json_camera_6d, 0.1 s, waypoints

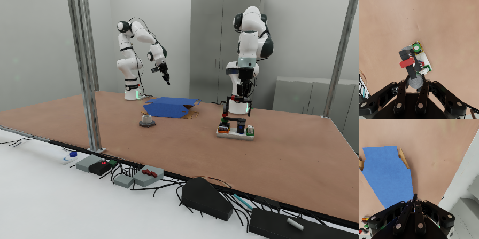R -97 -317 1840, 33 92 20, 28 -30 91, 0. L 351 -108 1151, -2 96 28, 67 -20 72, 41. Camera 487, 0 -95 -32
{"right": {"position": [-0.097, -0.317, 1.840], "rotation": [-0.904, 0.242, 0.353, 0.277, -0.300, 0.913], "gripper": 0.000}, "left": {"position": [0.351, -0.108, 1.151], "rotation": [-0.746, -0.198, 0.636, 0.666, -0.199, 0.719], "gripper": 0.041}}

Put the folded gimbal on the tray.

{"right": {"position": [-0.096, -0.317, 1.840], "rotation": [-0.903, 0.243, 0.353, 0.275, -0.303, 0.912], "gripper": 0.000}, "left": {"position": [0.350, -0.108, 1.147], "rotation": [-0.745, -0.197, 0.637, 0.667, -0.199, 0.718], "gripper": 0.001}}
